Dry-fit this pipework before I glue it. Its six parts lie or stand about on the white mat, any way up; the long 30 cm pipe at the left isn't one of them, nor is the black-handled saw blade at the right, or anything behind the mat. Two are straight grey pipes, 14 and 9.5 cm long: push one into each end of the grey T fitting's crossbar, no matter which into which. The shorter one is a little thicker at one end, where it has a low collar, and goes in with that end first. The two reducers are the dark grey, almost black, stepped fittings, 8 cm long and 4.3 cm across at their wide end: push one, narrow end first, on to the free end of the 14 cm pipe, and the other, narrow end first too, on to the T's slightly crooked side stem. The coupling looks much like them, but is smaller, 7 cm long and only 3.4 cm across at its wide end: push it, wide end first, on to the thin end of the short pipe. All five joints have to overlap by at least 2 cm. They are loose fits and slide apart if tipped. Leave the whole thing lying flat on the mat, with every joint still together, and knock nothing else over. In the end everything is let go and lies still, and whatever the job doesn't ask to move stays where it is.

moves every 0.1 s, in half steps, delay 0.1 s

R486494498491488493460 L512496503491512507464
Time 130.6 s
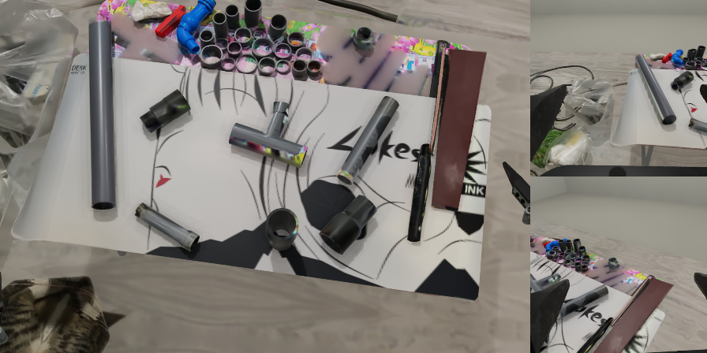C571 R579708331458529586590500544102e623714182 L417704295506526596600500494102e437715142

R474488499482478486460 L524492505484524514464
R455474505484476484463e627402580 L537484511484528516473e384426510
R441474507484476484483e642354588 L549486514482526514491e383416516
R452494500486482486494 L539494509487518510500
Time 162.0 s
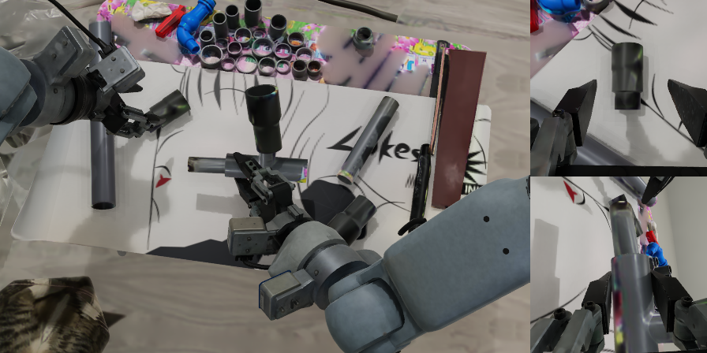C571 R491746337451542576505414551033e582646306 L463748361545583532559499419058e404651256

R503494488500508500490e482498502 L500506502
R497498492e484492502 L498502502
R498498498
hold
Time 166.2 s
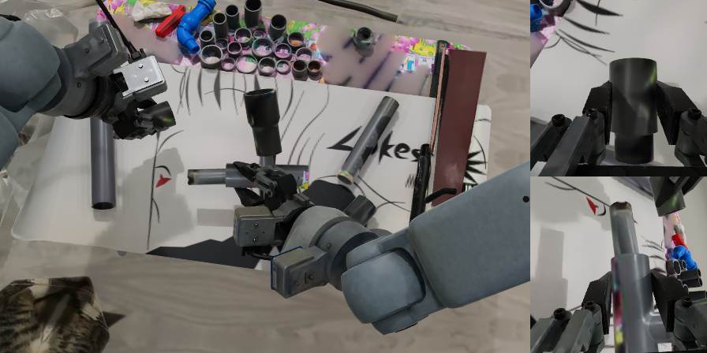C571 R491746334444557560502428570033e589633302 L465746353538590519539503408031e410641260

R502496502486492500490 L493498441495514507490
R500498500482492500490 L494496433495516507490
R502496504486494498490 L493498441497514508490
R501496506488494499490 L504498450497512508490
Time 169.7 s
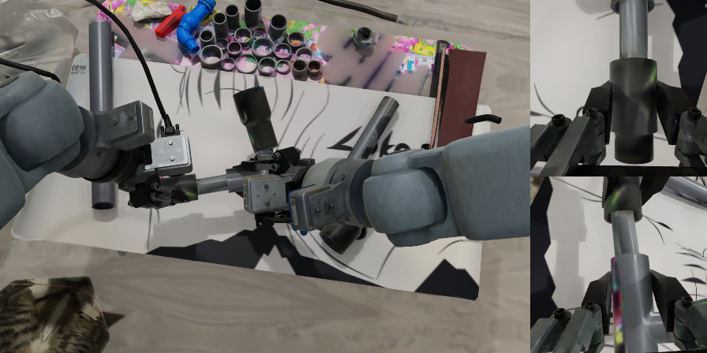C571 R491746332439572533489451587033e596623297 L475748329543590507515501401031e406635255

L510500501502498484490
L512500501501500488490
L516498502501500490490
L518500502499500494490
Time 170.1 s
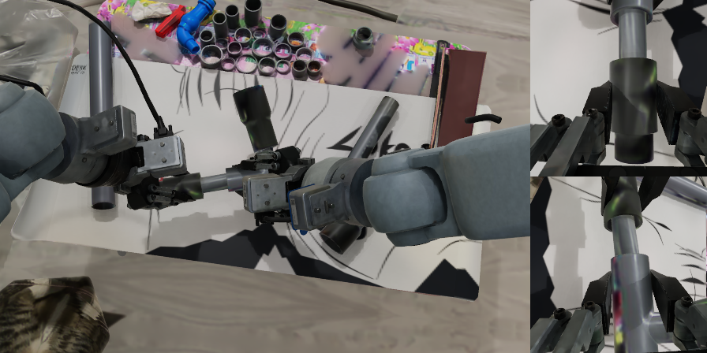C571 R491746332439572533489451586033e596623297 L478748330553584509515501401031e403639253

L516500502
L518500502
L518500502
L518500500
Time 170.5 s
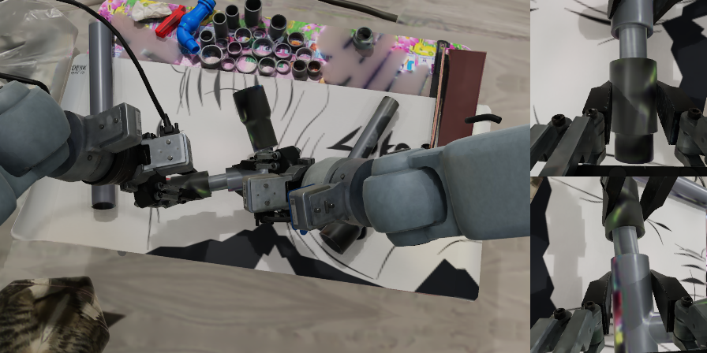C571 R491746332439572533489451586033e596623297 L480748330554584508515500401031e404639254

L516500500
L518500500
L518500500
L514500500
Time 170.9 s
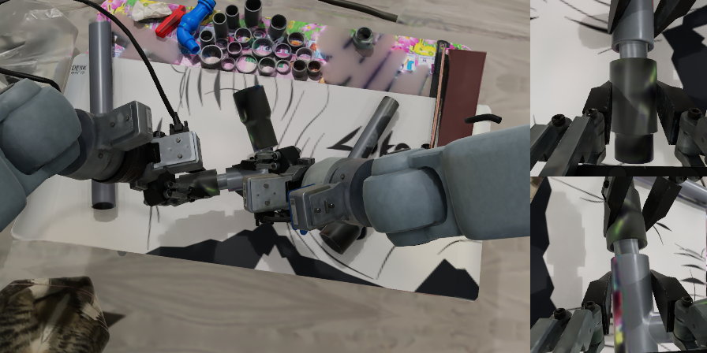C571 R491746332439572533489451586033e596623297 L483748331554584508515500401031e405639255

L506502499
L504502498
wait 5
L502502498500500498520
L500500498500500498520
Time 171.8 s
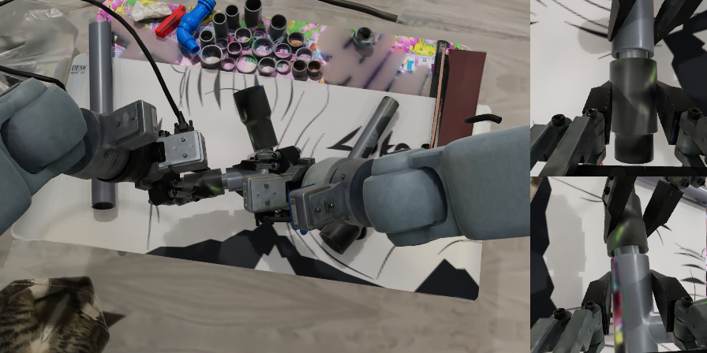C571 R491746332439572533489451586033e596623297 L484748331554584509515500401031e405640256

L500500498500500500518
L498498504502498500506
L498498504
hold
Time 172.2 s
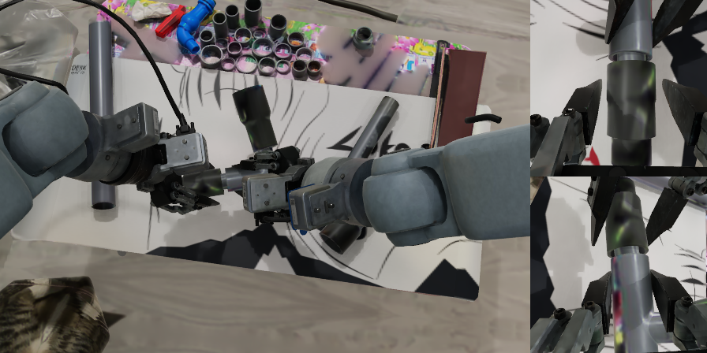C571 R491746332438572533489451586033e596623297 L485748330554584509516500401050e405640255

hold
hold
R494512499490500499490 L488480501
R486524500480498498490 L478462497502500498500
R473532505478500497490 L472442501511500493505
